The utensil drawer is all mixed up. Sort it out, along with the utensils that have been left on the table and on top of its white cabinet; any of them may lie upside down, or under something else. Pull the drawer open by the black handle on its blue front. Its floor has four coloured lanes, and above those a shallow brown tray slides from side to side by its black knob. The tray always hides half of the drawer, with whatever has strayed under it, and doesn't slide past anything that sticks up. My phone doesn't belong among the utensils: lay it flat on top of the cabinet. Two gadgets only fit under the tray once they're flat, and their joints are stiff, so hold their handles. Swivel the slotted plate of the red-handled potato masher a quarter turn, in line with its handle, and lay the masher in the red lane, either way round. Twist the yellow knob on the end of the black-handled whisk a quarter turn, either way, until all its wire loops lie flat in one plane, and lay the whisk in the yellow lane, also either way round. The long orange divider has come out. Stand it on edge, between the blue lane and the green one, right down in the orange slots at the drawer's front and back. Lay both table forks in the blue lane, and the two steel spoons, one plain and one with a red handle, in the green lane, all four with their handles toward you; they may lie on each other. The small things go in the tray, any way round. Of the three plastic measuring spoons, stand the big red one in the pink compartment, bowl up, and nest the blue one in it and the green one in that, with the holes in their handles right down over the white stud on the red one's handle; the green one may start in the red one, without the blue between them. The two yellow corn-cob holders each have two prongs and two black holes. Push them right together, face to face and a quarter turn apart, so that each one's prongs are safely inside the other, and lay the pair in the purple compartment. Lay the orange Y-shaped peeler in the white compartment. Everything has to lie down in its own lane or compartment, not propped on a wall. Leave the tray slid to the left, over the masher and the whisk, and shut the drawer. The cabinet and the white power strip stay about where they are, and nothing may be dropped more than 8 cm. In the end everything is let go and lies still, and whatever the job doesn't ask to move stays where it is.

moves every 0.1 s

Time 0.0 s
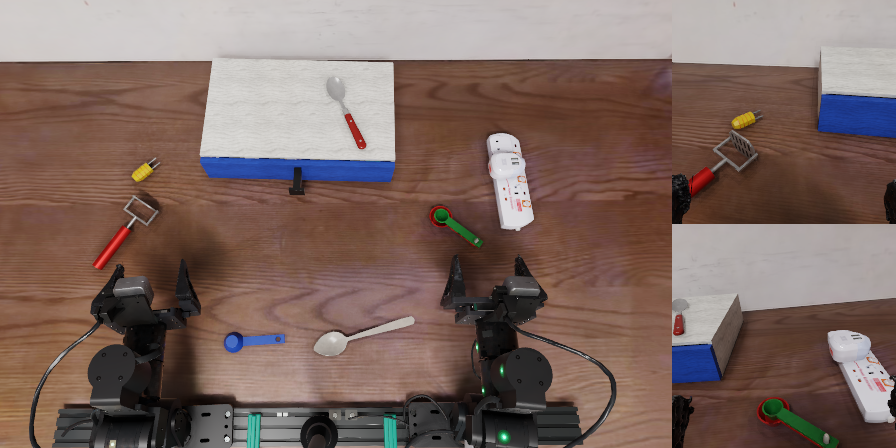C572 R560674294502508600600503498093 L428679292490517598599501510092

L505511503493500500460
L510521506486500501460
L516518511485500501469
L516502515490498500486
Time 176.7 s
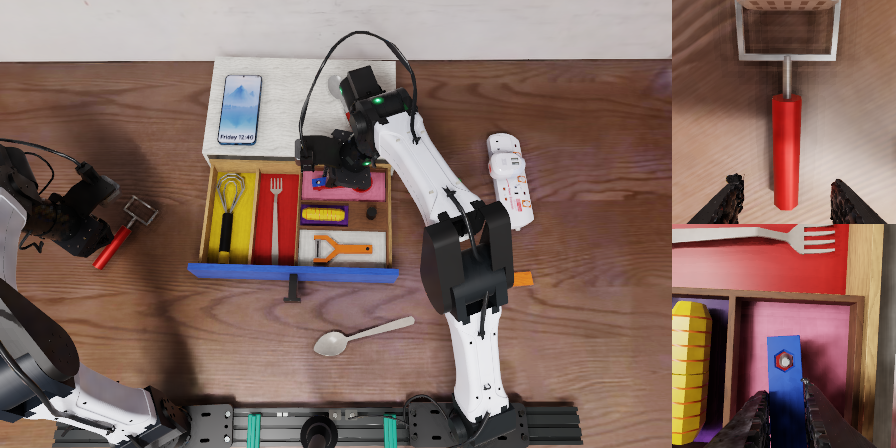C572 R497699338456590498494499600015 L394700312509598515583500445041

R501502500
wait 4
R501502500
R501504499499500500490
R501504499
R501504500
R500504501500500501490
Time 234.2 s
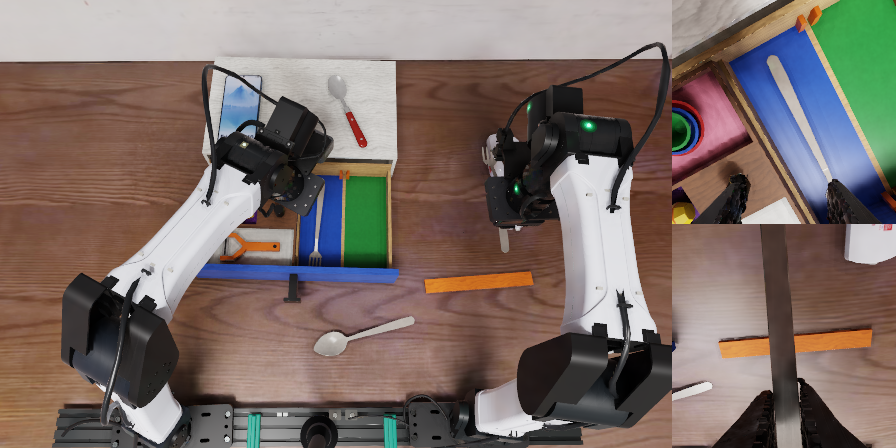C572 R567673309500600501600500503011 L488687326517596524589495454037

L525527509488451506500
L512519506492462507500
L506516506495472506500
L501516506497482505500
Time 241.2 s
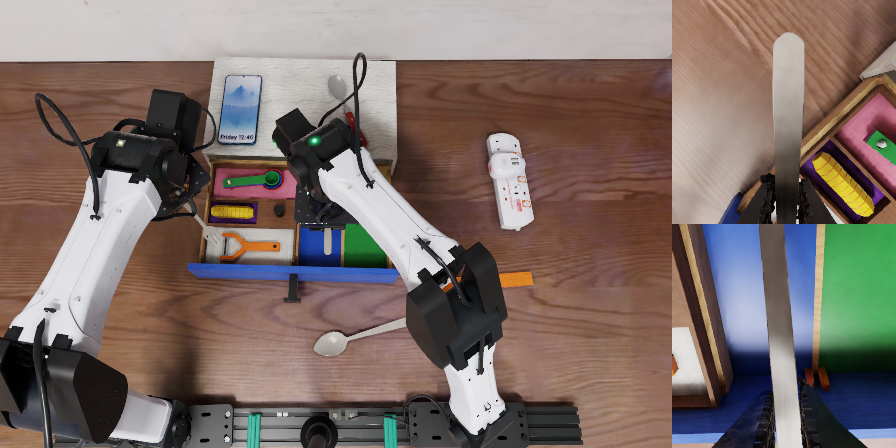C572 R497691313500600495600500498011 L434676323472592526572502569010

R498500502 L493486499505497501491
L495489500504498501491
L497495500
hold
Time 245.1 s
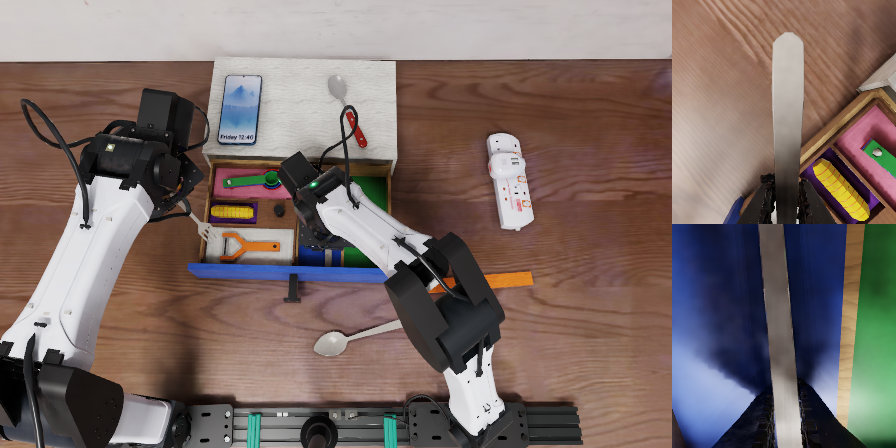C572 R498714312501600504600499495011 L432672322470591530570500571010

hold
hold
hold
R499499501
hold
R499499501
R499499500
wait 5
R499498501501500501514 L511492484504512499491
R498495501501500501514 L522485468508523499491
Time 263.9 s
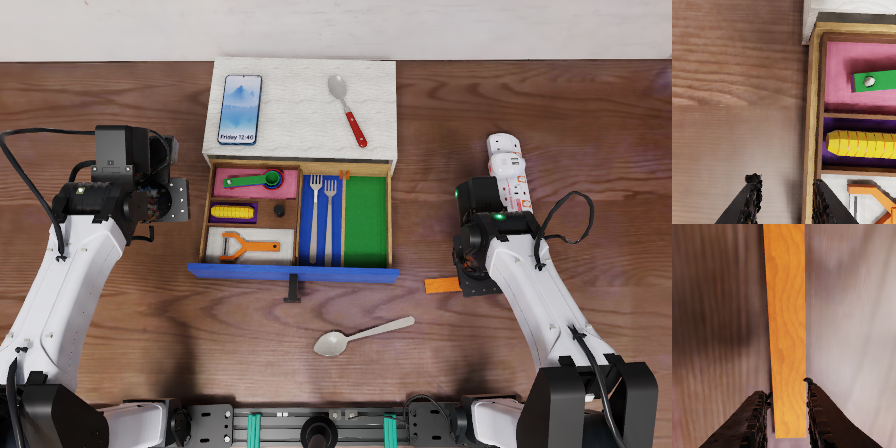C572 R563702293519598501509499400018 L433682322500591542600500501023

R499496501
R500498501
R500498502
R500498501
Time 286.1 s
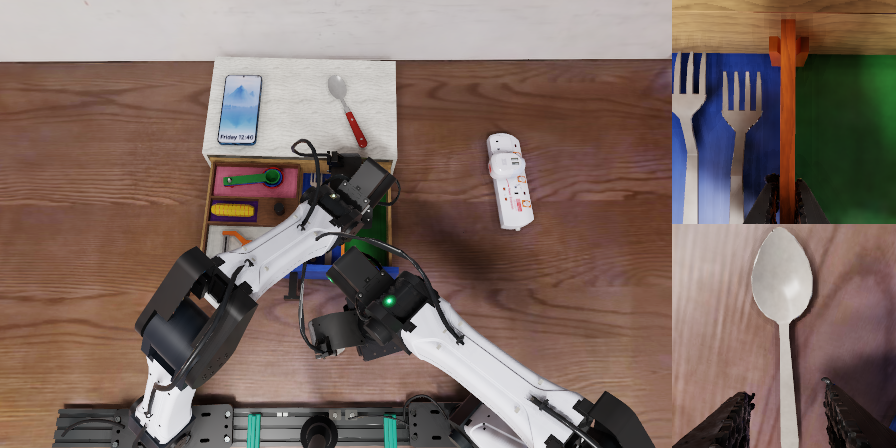C572 R511700268484599496472500596034 L505709330503588547600498497005

L501519498
L500519498
L500519498
L500519498
L500519498
L500517497497500501495
L500513497
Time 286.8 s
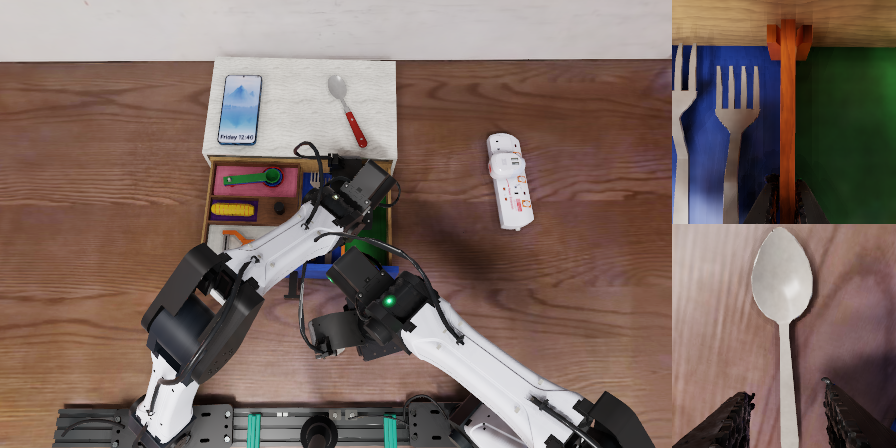C572 R511700268484599496472500596034 L505712330502588547600499498005

L500507496
L500503497
L500503497
L500503497
L500503497
L500502497
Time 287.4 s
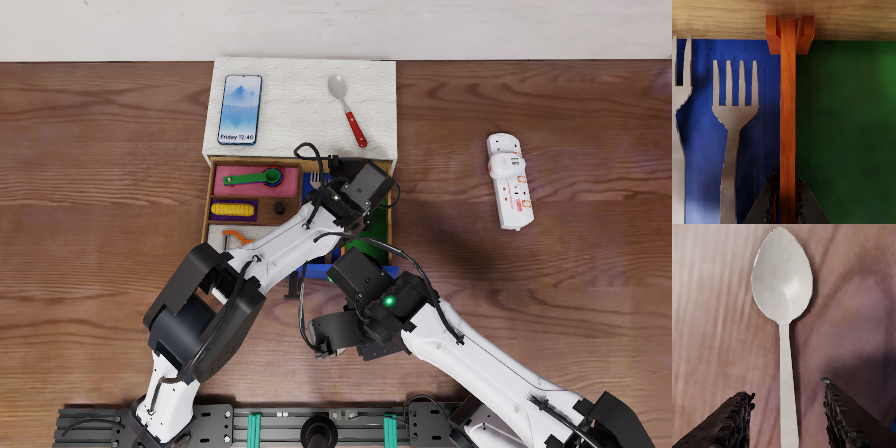C572 R511700268484599496472500596034 L505713330502589546600499498005

L500501498
L500501498
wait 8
R505513494497500497500 L500499499500500500517
R510527489495500495500 L500496500501500500517
R507535492496500496500 L503486503503500498512
R502537497498500498500 L507473509506500496500
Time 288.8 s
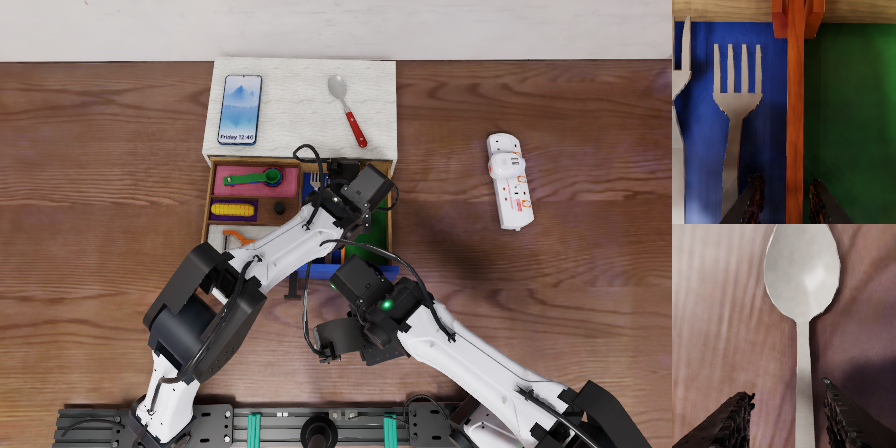C572 R513708266486599493472503596034 L504714329501590544600500498021

R497530502500500500500 L510460512508500494500
R496525503501500501500 L513447515510500493500
R495517504 L514430516510500492500
R496512502500500501500 L515414518512500491500
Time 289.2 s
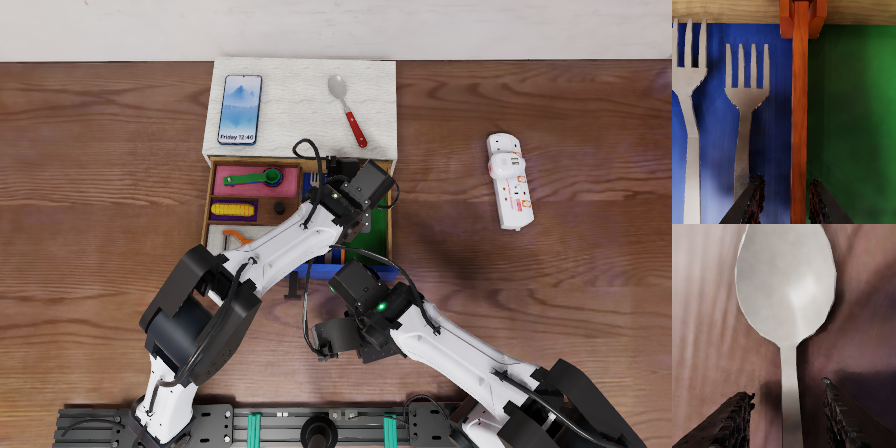C572 R512715268484599496472500596034 L504709328500590543600500498021

R498507501 L509413513510501493500
R499505499 L500421505507501496500
R499504499 L487436496506502497500
R499504499 L478446491506503497500
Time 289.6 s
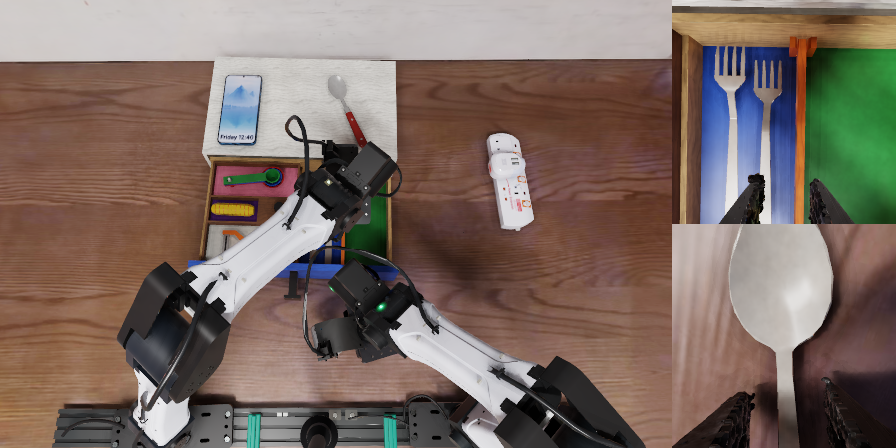C572 R512715268483599496472499596034 L501694326501591542600500499021

R499504499 L462455484507504497500
R499504499 L452463479508505498500
R499502499 L446468476509506497500
L445470475510508497500
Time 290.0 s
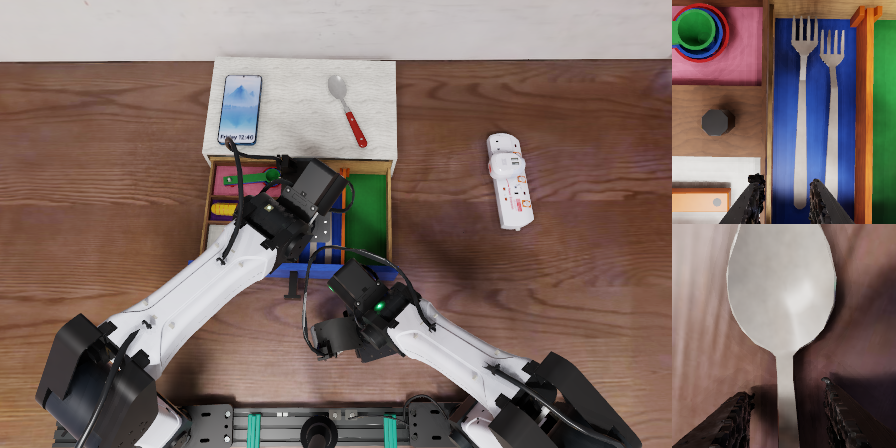C572 R512716268484599495472500596034 L486689317502590544600499498021

L443471475510509498500
L444473475511510498500
L444474475511510499500
L443475474511511500500
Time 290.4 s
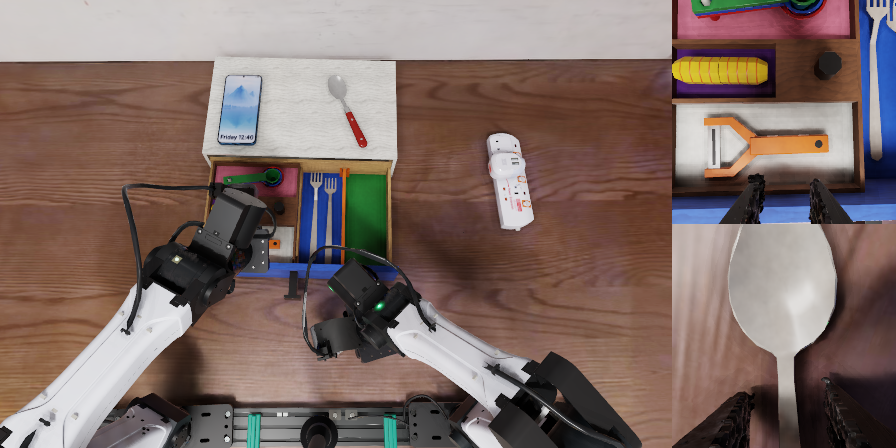C572 R512716268483598495472500596034 L462684304506587549600496495021

L445477474510511502500
L446481472508512503500
L456488474504513504500
L465494476502513504500
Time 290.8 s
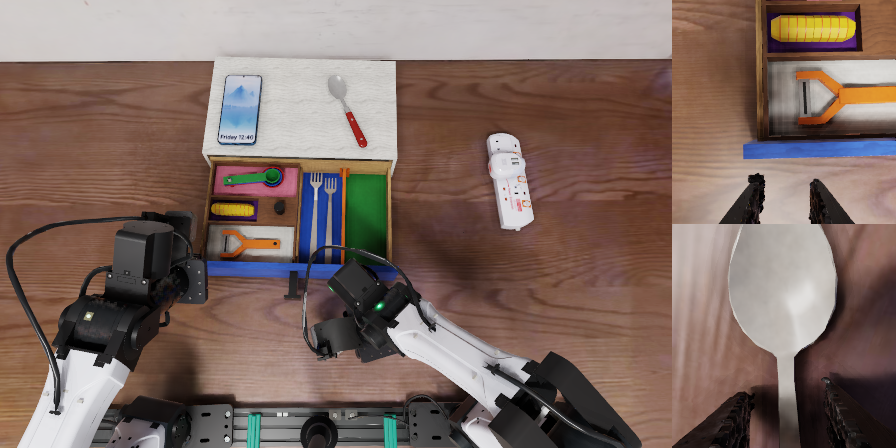C572 R512716268483598495472500596034 L443682294506586550600497494021

L481497483500513504500
L490497489500512503500
L498493498503510502500
L500491502505507502500
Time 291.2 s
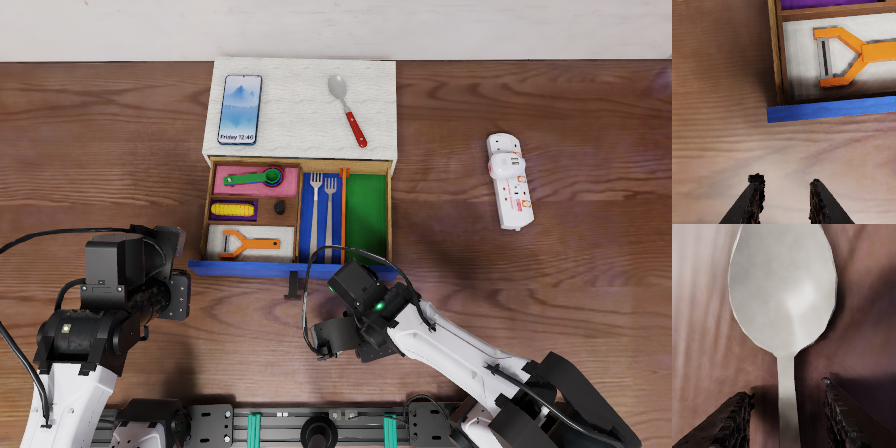C572 R512716268483599495472500596034 L438685288508589544599498487021

L501489504505505502500
L500488505505504502500
L500488505506504501500
L500488506506503501500
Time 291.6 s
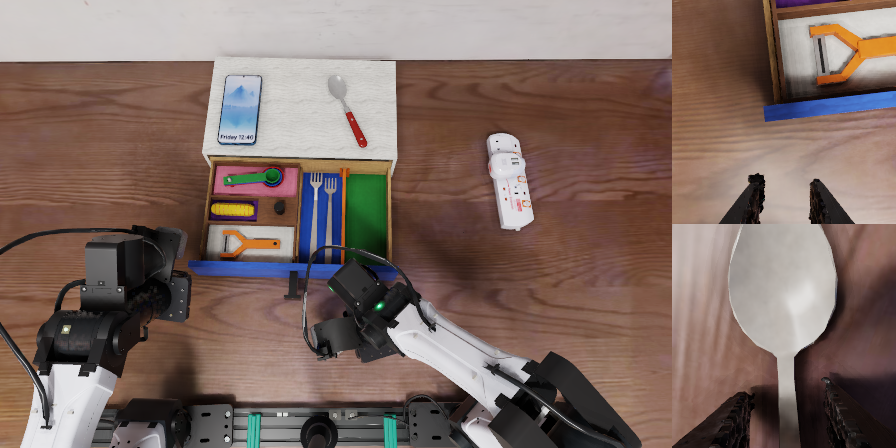C572 R512716268483599495472500596034 L438685288509589545599498484021

L500489505505502501500
L500491505504501501500
L500492505503501501500
L500492505503501500500
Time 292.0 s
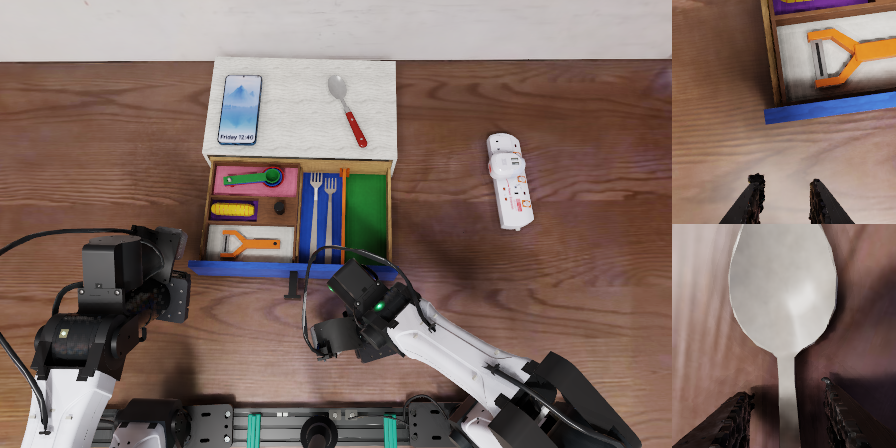C572 R512716268483599495472500596034 L438684288509588546598499483021

L500493504
L500496503
L500498502
hold
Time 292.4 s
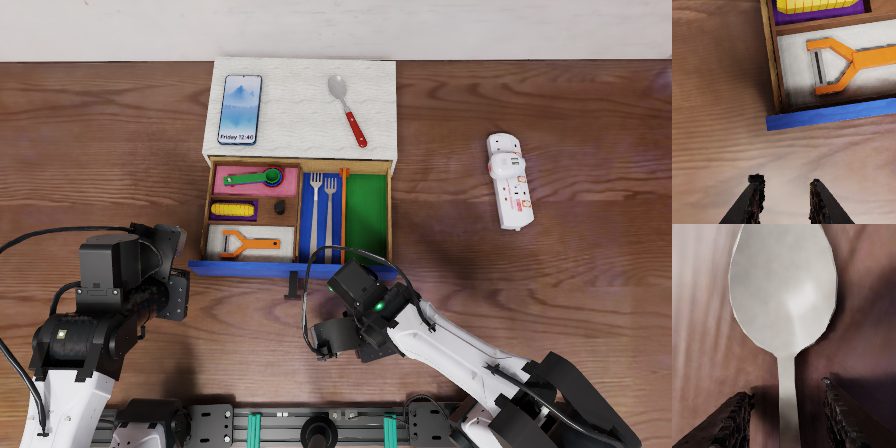C572 R512716268483598495472500596034 L438683289509587548598500482021

hold
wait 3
R500499501501500500466
R500499501501500500466
R498495503502500501491
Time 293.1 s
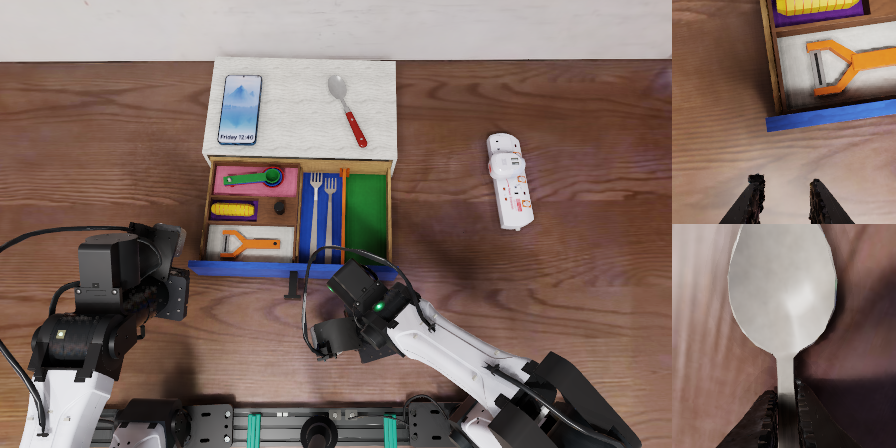C572 R512716267483598495472500596009 L438682289509587548598499482021

R496491505504500503492
R492483509506501505492
R488476514508501507492
R489467519507505505492
R490460522504509503492
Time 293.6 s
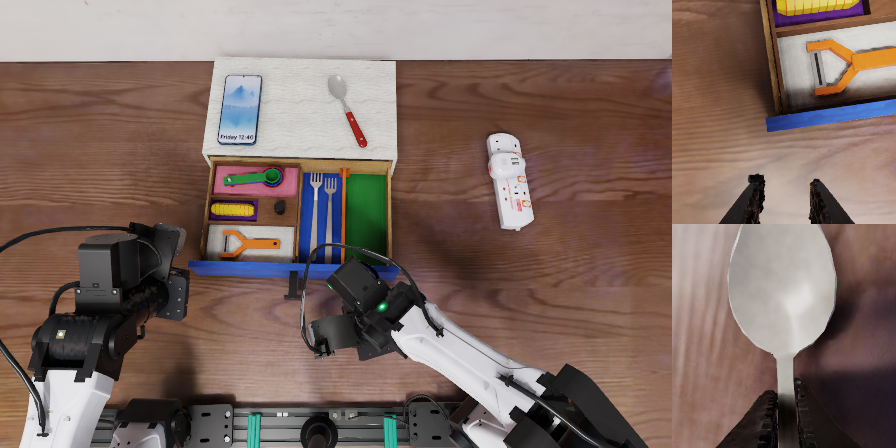C572 R510711269481598498473497596009 L438682289509587548598499482021

R498451530501521501492
R506445537499532499492
R511448548499546497492
R513455555499554496492
